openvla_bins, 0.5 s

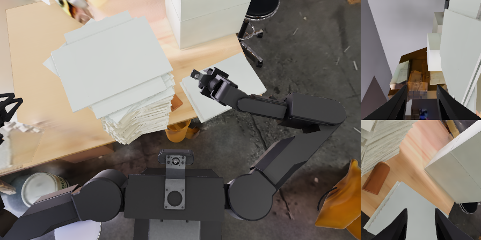R 87 -166 908, -36 -48 80, 48 -83 -27, 31. L -486 -61 709, 85 -51 16, 0 30 95, 34. Camera 1223, 0 -30 -95

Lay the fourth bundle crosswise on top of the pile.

131 123 172 115 124 152 81 128 128 128 128 128 128 89
